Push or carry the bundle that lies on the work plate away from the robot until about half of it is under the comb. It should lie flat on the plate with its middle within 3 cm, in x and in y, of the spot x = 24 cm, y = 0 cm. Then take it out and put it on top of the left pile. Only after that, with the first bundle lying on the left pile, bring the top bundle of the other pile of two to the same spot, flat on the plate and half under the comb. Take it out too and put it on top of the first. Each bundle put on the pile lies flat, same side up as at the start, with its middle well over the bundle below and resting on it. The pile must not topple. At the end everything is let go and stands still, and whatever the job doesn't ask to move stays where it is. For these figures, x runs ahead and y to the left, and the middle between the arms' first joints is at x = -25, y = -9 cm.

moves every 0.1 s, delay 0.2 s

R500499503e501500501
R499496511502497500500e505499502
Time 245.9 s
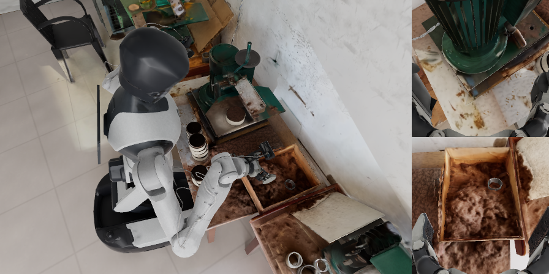C558 R566753370580553529534501406121e478762298 L480754524579559484480500402121e378756492

R498491522504494499500e509498504
R496487532505491499500e515497506
R492483542505489499500e520495509
R489478550506487498500e525492511
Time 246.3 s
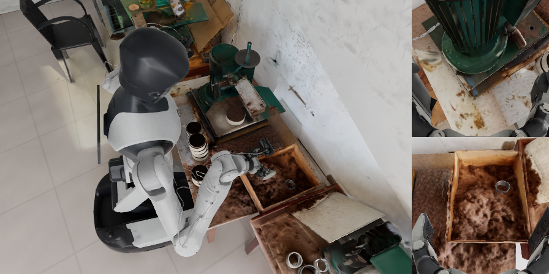C558 R565750380576551540543506410121e483760300 L480754524579559484480500402121e378756492

R484474556507484498500e528489512
R479472558506483498500e530485513
R474471560505482498500e533480514
R468471561504480499500e534476515
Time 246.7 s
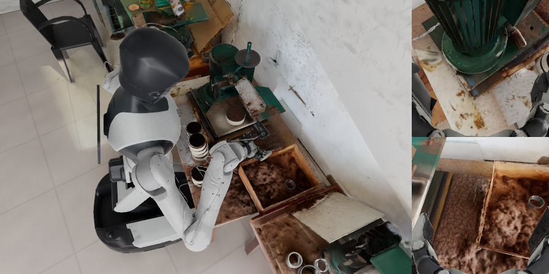C558 R558742400567546558560512421121e492756304 L480754524579559484480500402121e378756492

R464473557503480499500e533471515
R461476553501481498500e532466514
R458482548498482499500e530461514
R458488541496484499500e528457514
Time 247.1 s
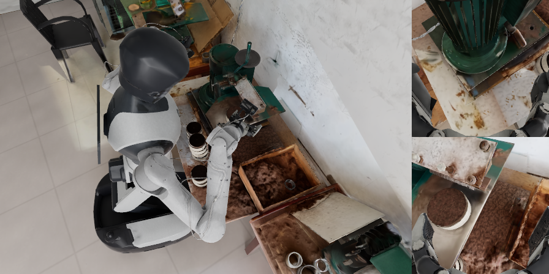C558 R540731427545543578582516445121e506743310 L480754524579559484480500402121e378756492

R461493533494486499500e523453513
R465499526492488499500e519451511
R471503519491491499500e514449510
R477508512490493499500e509449508
